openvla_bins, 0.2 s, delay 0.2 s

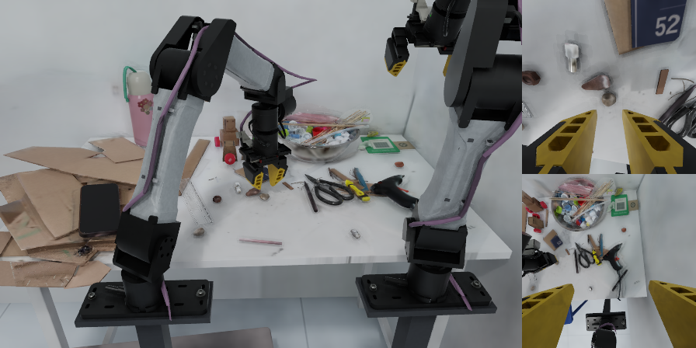R 309 -200 759, -2 54 84, 100 0 2, 94. L 10 20 929, 1 88 48, 90 -22 38, 32. Camera 509, 0 -88 -48

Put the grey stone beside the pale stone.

128 128 128 128 128 128 255 127 138 133 127 127 129 112
